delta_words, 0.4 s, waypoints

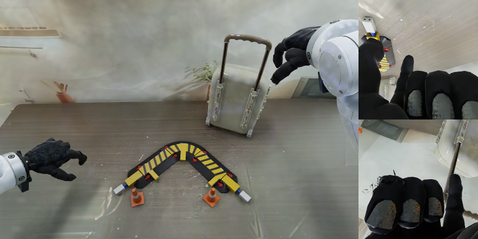R 242 302 419, -35 91 23, -40 8 -91, 47, tips -6 -132 203, -2 -186 196, 3 -134 103, 12 -132 88, 23 -131 82. L -331 571 315, 37 92 -14, 16 9 98, 36, tips -38 138 188, -32 177 183, -32 128 99, -19 132 92, -5 139 85. Camera 700, -2 74 67, 100 2 0

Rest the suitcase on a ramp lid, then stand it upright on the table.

R left 14 up 52 away 39 tipaway 4 cw 5 tipleft 2 open 3t500500500i500500500 L left 5 up 2 away 3 tipleft 1 open 2t500500500i500500500l500500500
